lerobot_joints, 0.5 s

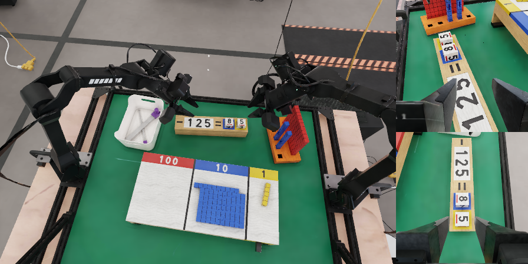R joints -47 97 74 -41 -28 136, 239 -131 152, -2 61 -79, 100 4 1, 36. L joints 47 106 71 -17 47 45, 231 66 137, -22 -82 -54, -97 26 0, 36. Camera -198 21 824, 45 3 -89, 9 -100 2
{"right_j1.pos": -46.8, "right_j2.pos": 97.0, "right_j3.pos": 73.9, "right_j4.pos": -41.0, "right_j5.pos": -27.6, "right_j6.pos": 136.4, "right_grip.pos": 45, "left_j1.pos": 46.7, "left_j2.pos": 106.4, "left_j3.pos": 70.6, "left_j4.pos": -17.3, "left_j5.pos": 47.4, "left_j6.pos": 44.8, "left_grip.pos": 45}

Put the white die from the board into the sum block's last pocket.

{"done": true}
